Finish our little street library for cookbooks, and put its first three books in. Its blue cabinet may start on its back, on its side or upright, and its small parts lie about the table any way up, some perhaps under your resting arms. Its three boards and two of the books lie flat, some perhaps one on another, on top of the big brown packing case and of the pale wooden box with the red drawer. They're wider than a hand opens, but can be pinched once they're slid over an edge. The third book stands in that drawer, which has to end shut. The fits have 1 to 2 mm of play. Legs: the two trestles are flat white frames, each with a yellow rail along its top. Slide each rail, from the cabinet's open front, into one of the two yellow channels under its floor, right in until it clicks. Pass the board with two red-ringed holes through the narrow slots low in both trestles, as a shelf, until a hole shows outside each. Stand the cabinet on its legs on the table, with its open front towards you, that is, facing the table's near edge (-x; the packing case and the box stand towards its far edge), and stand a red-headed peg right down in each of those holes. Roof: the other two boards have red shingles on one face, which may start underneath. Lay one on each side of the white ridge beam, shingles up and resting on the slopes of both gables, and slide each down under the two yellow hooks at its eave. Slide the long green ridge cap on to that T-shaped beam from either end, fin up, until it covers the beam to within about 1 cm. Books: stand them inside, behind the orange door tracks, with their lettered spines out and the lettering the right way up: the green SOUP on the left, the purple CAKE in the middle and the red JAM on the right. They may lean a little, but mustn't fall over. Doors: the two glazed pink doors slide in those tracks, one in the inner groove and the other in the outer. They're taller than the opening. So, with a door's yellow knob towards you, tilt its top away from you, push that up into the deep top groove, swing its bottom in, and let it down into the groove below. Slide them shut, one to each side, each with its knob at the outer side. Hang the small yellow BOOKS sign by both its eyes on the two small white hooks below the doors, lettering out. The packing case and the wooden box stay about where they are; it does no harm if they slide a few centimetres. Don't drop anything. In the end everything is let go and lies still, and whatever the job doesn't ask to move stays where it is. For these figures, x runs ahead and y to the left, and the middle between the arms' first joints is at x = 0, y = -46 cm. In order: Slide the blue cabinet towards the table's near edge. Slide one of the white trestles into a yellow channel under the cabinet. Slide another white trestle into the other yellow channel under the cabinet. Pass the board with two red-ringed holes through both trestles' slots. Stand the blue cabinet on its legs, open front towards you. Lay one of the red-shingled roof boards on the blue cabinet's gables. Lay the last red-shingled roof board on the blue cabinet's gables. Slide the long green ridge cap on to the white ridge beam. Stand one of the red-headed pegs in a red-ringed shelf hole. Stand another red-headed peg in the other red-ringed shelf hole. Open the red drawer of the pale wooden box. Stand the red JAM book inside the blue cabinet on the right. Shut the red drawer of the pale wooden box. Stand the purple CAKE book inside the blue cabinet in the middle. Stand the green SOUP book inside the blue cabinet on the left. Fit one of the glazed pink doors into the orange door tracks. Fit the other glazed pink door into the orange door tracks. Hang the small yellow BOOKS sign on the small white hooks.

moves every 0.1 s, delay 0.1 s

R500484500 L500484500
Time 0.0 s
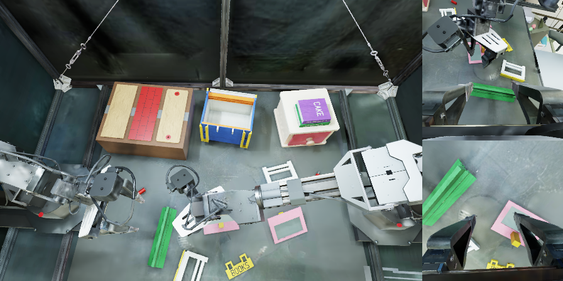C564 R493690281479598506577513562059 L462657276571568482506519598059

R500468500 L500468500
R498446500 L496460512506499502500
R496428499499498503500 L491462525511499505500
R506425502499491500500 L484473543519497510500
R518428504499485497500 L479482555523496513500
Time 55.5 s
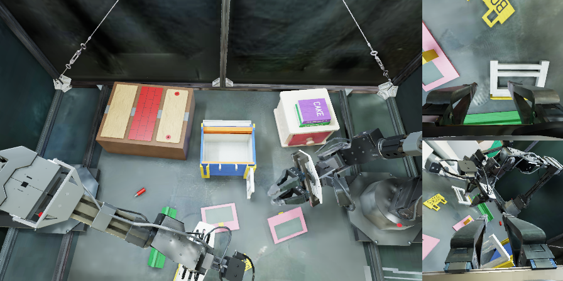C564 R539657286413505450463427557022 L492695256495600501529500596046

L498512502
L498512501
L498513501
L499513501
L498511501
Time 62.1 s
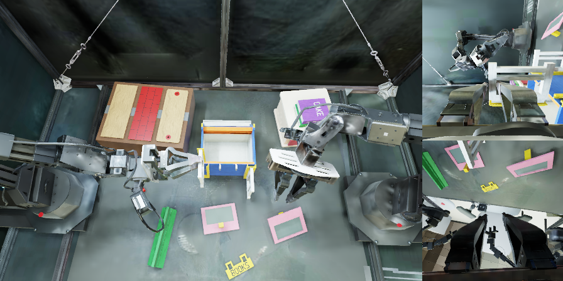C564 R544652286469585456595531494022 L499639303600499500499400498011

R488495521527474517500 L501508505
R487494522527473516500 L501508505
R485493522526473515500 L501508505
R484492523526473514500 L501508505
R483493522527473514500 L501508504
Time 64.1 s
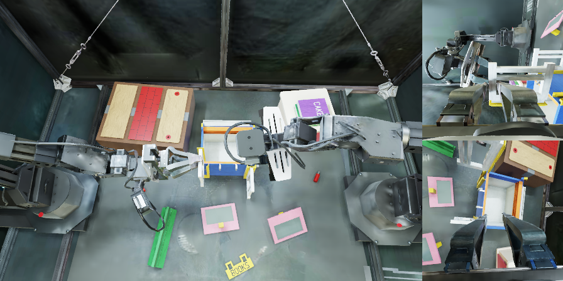C564 R524645314446582519487470594022 L499640304600499501499400498012

R495493499501499503500 L501506504
R495493499501499503500 L501506503
R496493499 L501506503
R495493499 L501506503
R495493499 L501506503
R496494499 L501506503
R495493499 L501506503
R496494499 L501506503
R496494499 L501506503
R496494499 L501506503
R496494499 L501506503
R496494499 L501506503
R496494499 L501506503
R496494499 L501506503
R497494499 L501506503
R498495499 L501506503
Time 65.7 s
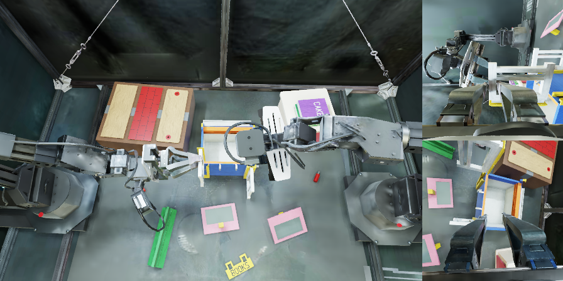C564 R523645314445581519487469594022 L499640304600500501500400498012

R498496500 L501506503
R499496500 L501504502
R499496500 L500501502
R499496500
R499496500
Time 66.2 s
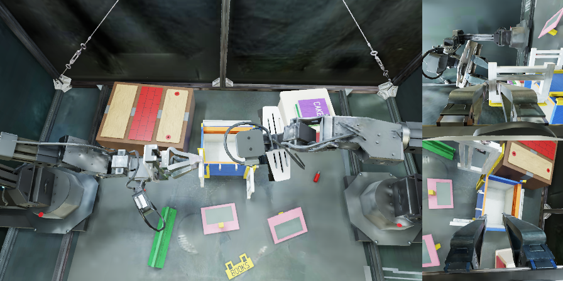C564 R523645314445581519487469594022 L499641304600501501501400498012

R499496500 L501503501499501499490
R499496500 L502506500
R499497500 L503508499499502500490
R499497500 L502507498
L501504499
hold
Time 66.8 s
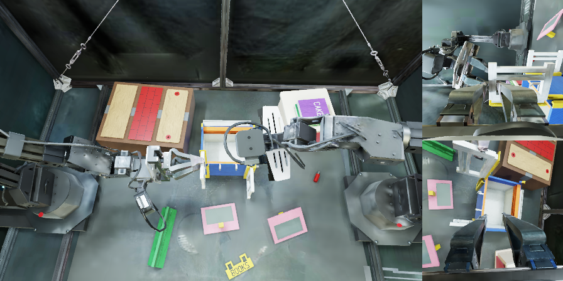C564 R522644314444581519487469594022 L500643304600500499500400500012

hold
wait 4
L500503500
L500506500
L500507500
L500508500
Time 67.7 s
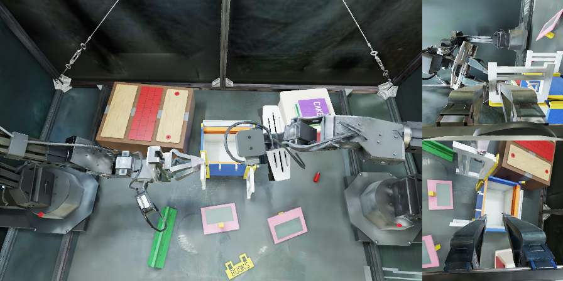C564 R522644314444581519487468594022 L500645304600500499500400500012

L500509500
L499507500
L499508499
L499508500
L499508500
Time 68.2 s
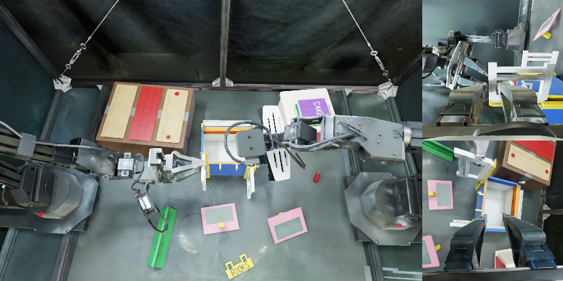C564 R522644314444581519487468594022 L500648304600500499500400501012

L499508500
L499508499
L499508500
L499508500
L499509500
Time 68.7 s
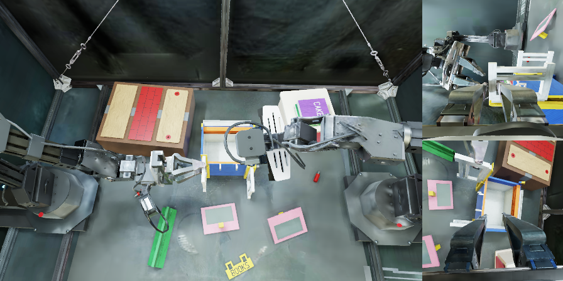C564 R522644314444581519487468594022 L500651304600500499500400501012

L499507499
L499508499
L499508499
L499508499
L499508499
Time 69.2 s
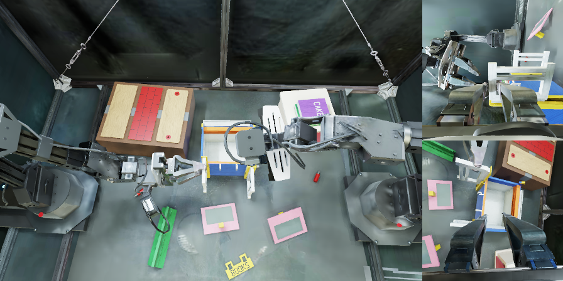C564 R522644314444581519487468594022 L500654304600500499500400501012

L498509499
L498508499
L499508499
L499508499
L499507499
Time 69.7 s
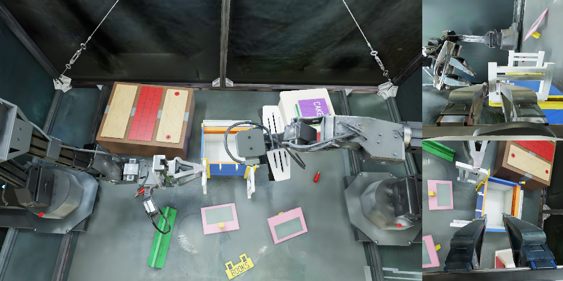C564 R522644314444581519487468594022 L500658304600500499500400501012

L499507499
L498508499
L498509499
L498510499
L498511499
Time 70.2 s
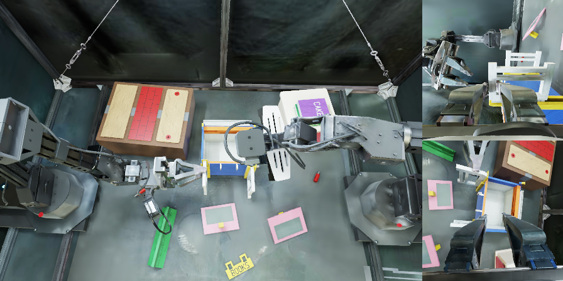C564 R522644314444581519487468594022 L500660304600499499499400500012

L499510499
L499510498
L499510498
L499509498
L499509498
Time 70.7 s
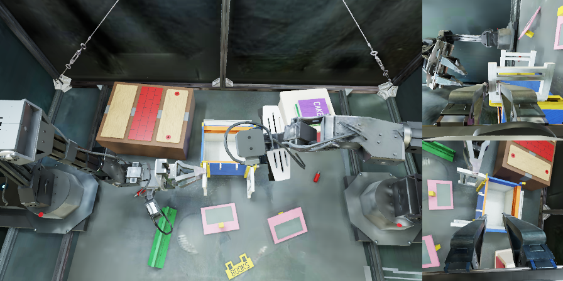C564 R522644314444581519487468594022 L500664304600500499500400500012

L499509497
L499509497
L499509497
L500509497
L500509497
